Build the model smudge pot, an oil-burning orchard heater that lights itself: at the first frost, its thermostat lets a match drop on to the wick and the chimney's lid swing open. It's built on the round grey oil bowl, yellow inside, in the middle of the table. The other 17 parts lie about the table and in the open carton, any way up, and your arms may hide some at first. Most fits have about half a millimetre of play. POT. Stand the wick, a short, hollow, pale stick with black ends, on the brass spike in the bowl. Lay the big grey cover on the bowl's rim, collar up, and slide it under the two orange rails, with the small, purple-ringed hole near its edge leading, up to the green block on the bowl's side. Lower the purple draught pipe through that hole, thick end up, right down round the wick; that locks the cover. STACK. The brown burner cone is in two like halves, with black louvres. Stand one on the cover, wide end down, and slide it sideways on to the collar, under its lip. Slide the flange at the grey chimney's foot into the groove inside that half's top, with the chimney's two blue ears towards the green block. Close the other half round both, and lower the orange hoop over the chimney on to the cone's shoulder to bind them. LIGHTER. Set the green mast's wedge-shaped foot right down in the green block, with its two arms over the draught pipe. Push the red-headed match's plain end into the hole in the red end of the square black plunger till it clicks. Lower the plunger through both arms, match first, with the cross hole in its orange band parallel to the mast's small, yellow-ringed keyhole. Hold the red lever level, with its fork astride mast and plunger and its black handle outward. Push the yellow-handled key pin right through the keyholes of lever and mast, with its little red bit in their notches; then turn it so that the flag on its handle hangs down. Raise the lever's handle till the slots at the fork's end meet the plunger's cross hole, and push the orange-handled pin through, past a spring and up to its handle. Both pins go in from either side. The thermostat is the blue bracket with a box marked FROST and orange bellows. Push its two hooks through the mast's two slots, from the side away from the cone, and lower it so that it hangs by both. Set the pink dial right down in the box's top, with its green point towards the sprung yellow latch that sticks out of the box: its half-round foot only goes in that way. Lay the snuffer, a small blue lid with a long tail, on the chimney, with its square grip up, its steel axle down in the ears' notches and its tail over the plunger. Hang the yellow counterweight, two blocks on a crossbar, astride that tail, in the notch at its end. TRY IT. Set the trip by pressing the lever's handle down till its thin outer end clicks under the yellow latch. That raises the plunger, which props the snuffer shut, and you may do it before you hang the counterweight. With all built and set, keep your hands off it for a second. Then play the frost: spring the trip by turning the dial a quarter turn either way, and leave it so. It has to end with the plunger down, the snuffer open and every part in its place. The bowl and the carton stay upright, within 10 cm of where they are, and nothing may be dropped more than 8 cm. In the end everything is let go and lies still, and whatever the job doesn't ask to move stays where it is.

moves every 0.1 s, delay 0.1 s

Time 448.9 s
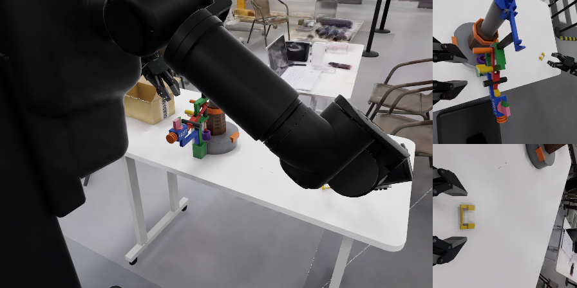C532 R586651438491570571599499513070e538567347 L466611497551581471439510421032e362530500

L499505505498496500500
L499504503
L499503501
L499502500
hold
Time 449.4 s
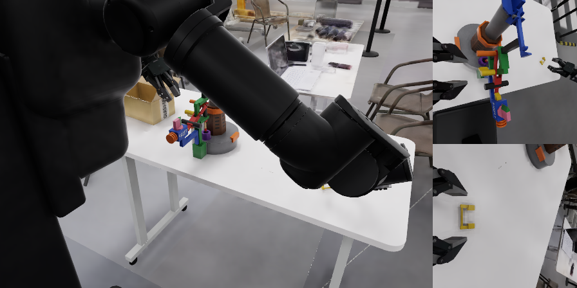C532 R586651438491570571599499512070e538568348 L466613498552580471442509419032e361531500

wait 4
R500505504
R500509508
R498513513
R498514516
R498512515
R498509514
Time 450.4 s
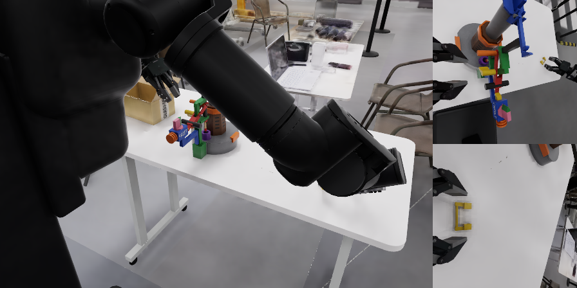C532 R586657443492570571599500512070e537571354 L466613498552580471442509419032e361531500

R500506510
R499505508
R500503505
R499502504
R499501502500500499460
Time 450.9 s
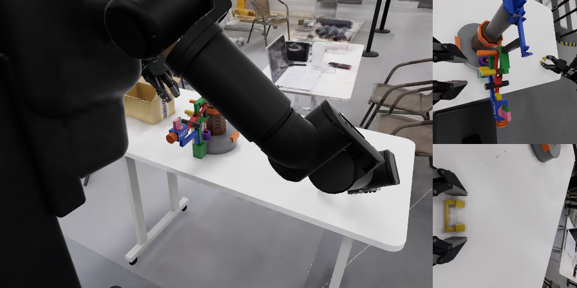C532 R586659445492570571599500512070e536573359 L466613498552580471442509419032e361531500

R499500501500500500460
R499500500500500500460
R501500499500500500460
R501500499500500500460
R501500499500500500460
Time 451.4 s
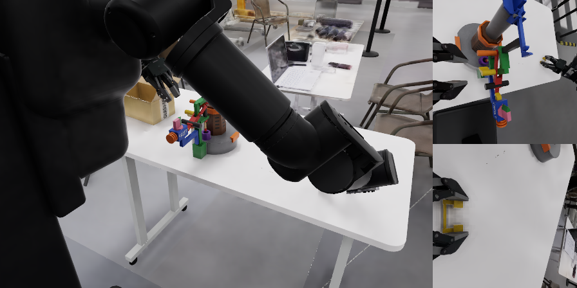C532 R585659446492570571599499512054e536573359 L466613498552580471442509419032e361531500

R500497500
R500493500
R501485500
R501479500
R501485500
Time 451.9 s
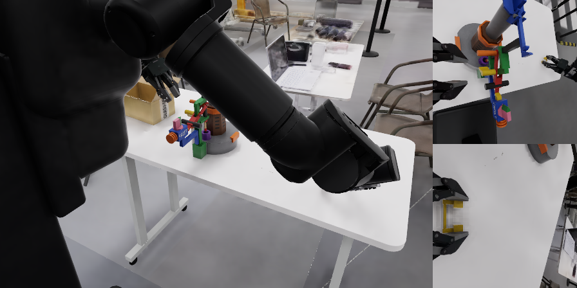C532 R586655446492570571599500512054e537572356 L466613498552580471442509419032e361531500

R500494501
hold
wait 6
R493491504500497499490
R487482507500494498490
R478469512500489497490
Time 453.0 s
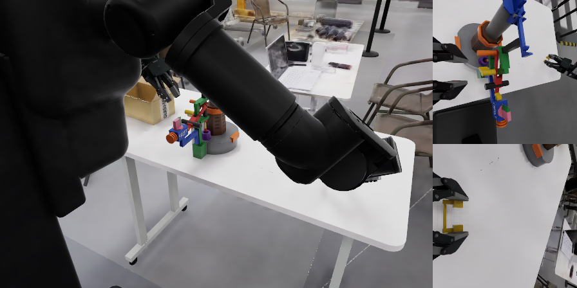C532 R582648448489570570598498518054e539567352 L466613498552580471442509419032e361531500

R471462515500485496490
R468457518500483495490
R469457517500484495490
R469455518501484495490
R470455518501484495490
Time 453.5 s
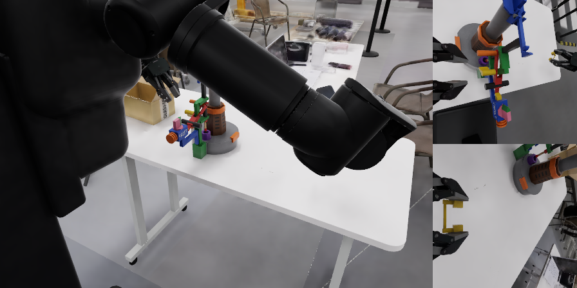C532 R565627457475571566589491544054e544559349 L466613498552580471442509419032e361531500

R470456518500484495490
R470455518501484495490
R470454519501484495490
R471455519501485495490
R470454520501485495490e504498517
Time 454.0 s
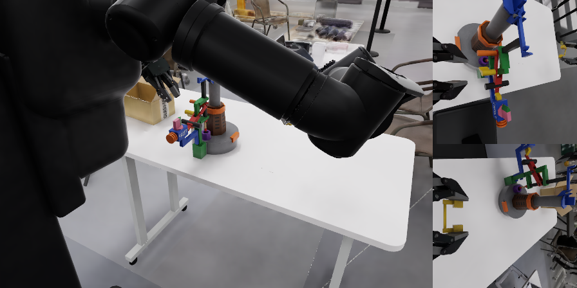C532 R551608464464573558575485565054e547555352 L466613498552580471442509419032e361531500

R469454521501484495490e504501521
R468454522502484495490
R470456521502484494490
R471466517502484493490
R473474515502485492490
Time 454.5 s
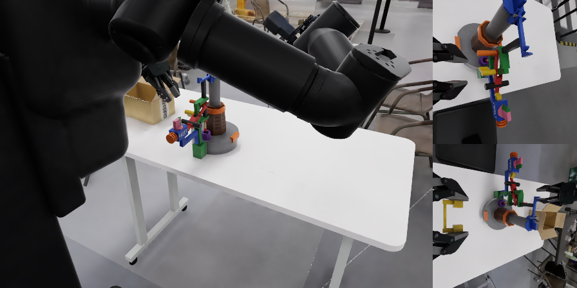C532 R534587474457578546549478584054e549553363 L466613498552580471442509419032e361531500

R475487511502485490490
R477493509502484488490
R478498506501484488490
R477499507502485488490
R477500507502485488490
